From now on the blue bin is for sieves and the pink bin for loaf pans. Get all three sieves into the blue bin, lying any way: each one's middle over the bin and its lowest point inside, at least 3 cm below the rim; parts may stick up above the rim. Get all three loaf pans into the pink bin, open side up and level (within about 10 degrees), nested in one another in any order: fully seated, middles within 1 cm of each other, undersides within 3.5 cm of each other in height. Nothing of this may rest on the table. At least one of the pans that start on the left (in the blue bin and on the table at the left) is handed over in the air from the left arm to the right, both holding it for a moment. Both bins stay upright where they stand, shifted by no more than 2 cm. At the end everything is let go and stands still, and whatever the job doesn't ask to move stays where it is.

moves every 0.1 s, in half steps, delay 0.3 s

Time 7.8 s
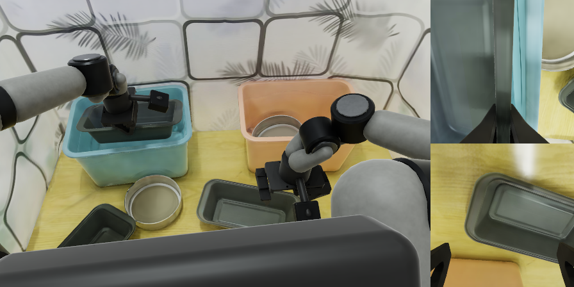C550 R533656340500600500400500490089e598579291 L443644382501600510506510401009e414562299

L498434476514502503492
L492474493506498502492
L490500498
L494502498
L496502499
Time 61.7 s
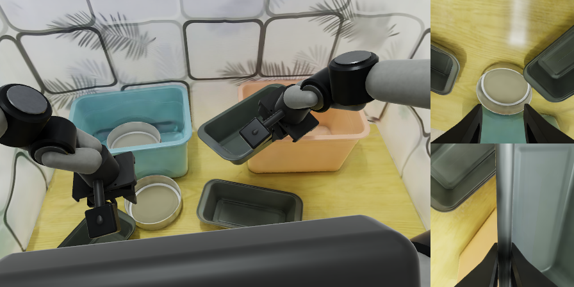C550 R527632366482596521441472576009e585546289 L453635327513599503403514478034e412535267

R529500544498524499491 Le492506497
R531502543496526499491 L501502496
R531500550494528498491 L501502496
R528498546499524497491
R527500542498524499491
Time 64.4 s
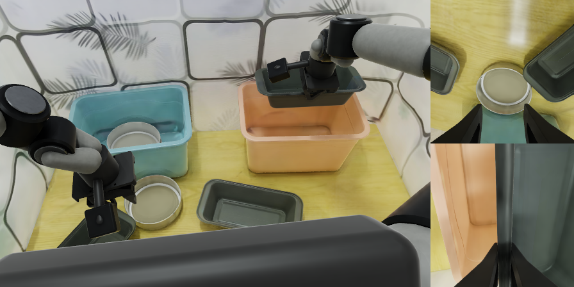C550 R551634397500598521498479598009e577555307 L453635327513599503403514478034e411536267

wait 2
R499528504490500498491
R497558508481500500491
R494580506477498500491
R488560498483496500491
R490556498490496498491
R494558504492496499491
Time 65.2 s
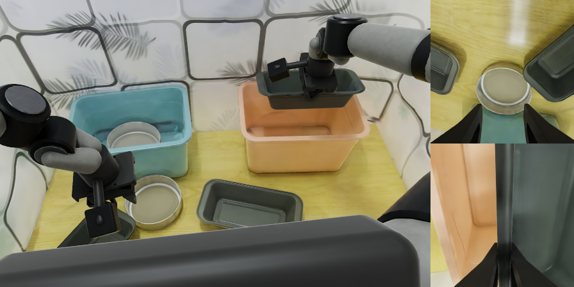C550 R552639399500599513500487599009e574558310 L453635327513599503403514478034e411536267

R497578501487498500491
R496562492489496500491
R492558493494496500491
R496560501
R496572501
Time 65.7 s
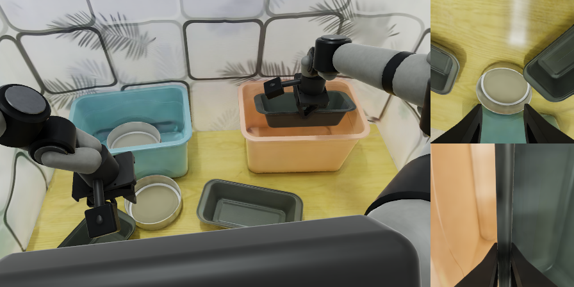C550 R552655399500600503500497600009e569568317 L453635327513599503403514478034e411536267

R495578496
R494564498499496502491
R493548502
R495538502
R495534502
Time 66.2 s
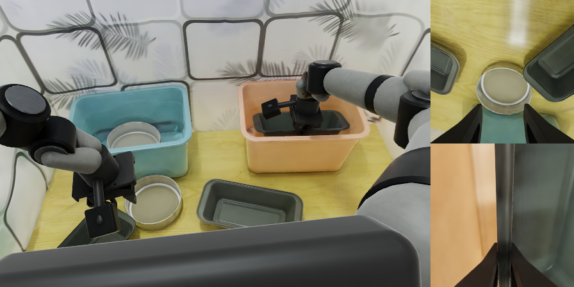C550 R552670398501600499500501600009e566577320 L453635327513599503403514478034e411536267

R497526503
R497520501
R497518497
R498520495
R498522493
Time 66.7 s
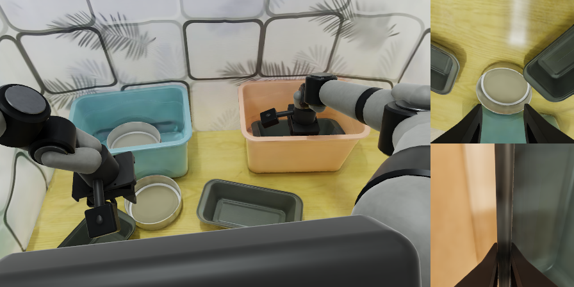C550 R551678399500600499500501600009e564582322 L453635327513599503403514478034e411536267

R496524492
R497526490
R498528489
R498526487
R498526487
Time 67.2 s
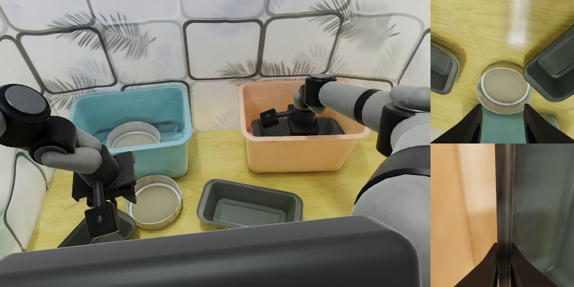C550 R551679400500600501500499600009e563583322 L453635327513599503403514478034e411536267

R497524486
R497524486
R497524486
R497524486
R497524486
R497524486
R497524484
R497524484496496499521
R497524484496496499521
R497522486496498499518
R499506496
